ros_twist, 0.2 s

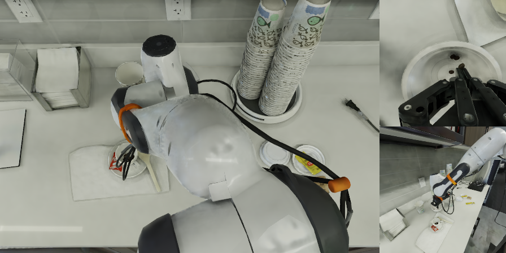R 631 290 54, 1 0 -100, 5 100 0, 5. Camera 204 157 893, 44 7 -89, 14 -99 -1

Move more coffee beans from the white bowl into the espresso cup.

twist: {linear: {x: -0.106, y: 0.105, z: 0.039}, angular: {x: 0.00, y: -0.03, z: 0.35}}
gripper: {position: 0.000}
